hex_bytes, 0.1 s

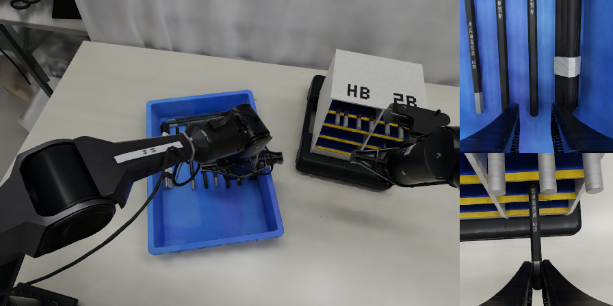R 288 510 247, 9 94 34, 96 0 -26, 7. L 22 610 292, -1 99 14, 99 0 14, 25. Camera 654, 0 87 49, 100 0 0

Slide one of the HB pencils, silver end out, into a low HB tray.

82E803818800800800FFF7F67FE83A800800800CB6
